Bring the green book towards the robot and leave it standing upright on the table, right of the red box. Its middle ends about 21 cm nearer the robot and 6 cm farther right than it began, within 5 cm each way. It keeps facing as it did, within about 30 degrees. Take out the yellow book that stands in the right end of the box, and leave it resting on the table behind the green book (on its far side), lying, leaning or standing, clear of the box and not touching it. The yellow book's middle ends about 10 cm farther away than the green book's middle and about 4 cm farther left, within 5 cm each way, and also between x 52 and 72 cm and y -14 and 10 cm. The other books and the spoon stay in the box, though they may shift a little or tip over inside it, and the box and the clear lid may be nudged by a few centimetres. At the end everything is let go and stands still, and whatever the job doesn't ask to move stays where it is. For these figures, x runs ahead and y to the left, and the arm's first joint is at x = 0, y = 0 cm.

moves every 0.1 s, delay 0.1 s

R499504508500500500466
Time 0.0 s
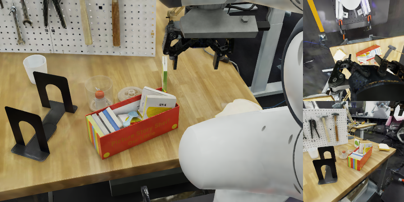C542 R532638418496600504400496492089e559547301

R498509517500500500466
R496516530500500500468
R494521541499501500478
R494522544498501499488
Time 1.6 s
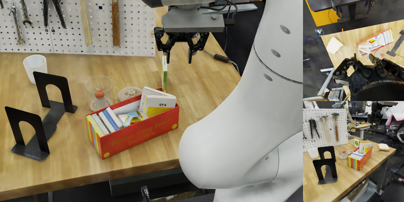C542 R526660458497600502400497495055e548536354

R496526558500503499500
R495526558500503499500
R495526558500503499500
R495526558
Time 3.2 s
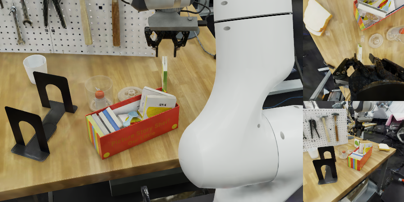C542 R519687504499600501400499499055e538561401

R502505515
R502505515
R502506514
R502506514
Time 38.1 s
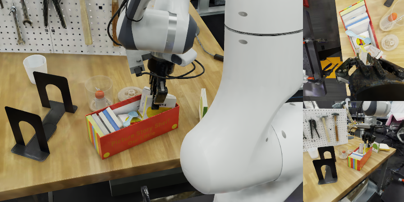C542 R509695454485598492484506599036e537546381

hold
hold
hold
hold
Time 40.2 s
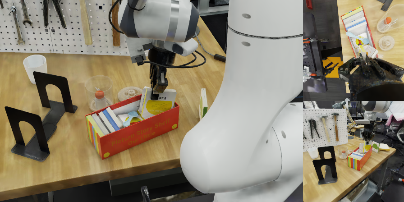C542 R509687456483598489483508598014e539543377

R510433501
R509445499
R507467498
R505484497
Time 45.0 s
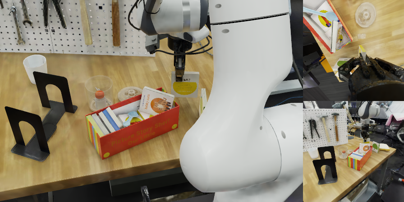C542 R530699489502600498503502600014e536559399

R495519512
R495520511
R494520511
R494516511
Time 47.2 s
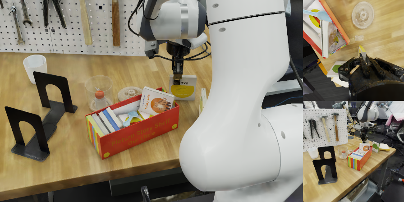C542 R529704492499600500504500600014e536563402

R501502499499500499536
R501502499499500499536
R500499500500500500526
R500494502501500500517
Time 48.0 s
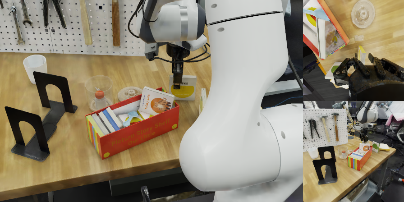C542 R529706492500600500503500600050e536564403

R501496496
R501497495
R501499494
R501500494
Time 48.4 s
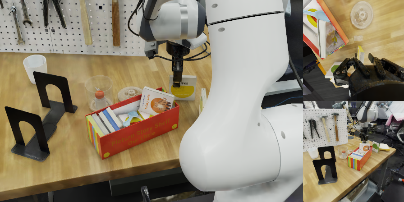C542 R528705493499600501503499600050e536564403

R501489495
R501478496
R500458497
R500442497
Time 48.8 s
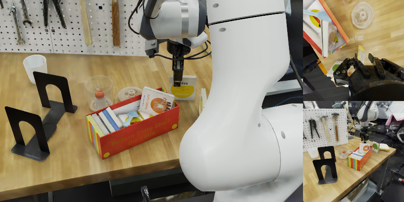C542 R529702492499600500504500600050e536562401

R500442497
R500447495
R500468494
R500485494
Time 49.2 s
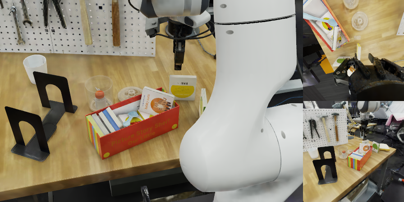C542 R529684493498600501503499600050e538554394

R500498496
R501503497
R501504499
R500503500
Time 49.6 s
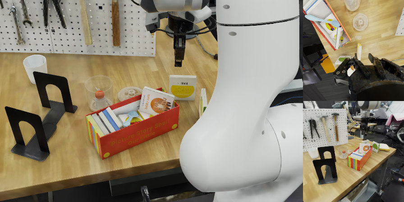C542 R529683491498600500503500600050e538553392

R500502501
R499502502
R500502502
R500502502
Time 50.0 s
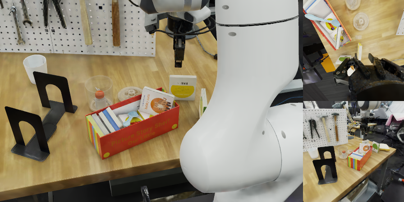C542 R529683491500600500503500600050e538553392

R500502503
R500501503
R500500503
R500500503
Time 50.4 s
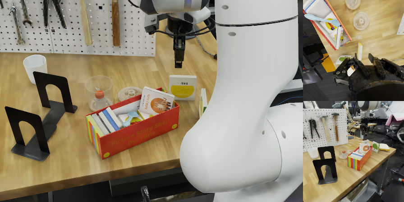C542 R529684491500600500504500600050e538553392

R499500503
R499500502
hold
hold
hold
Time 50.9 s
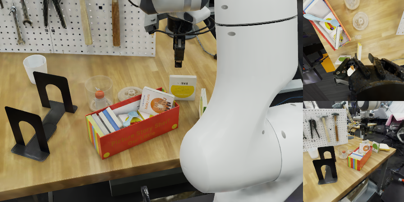C542 R529684492500600500504500600050e538553392

hold
hold
hold
hold
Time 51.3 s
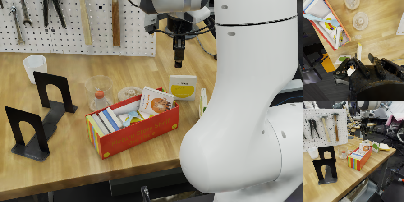C542 R529684492500600500504500600050e538553393

hold
hold
hold
hold
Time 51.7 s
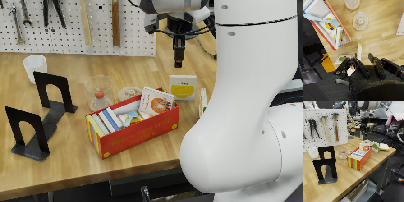C542 R529684491500600500504500600050e538553393

hold
hold
hold
hold
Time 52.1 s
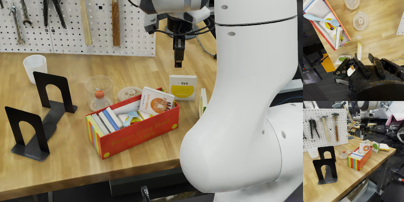C542 R529684491500600500504500600050e538553393

done
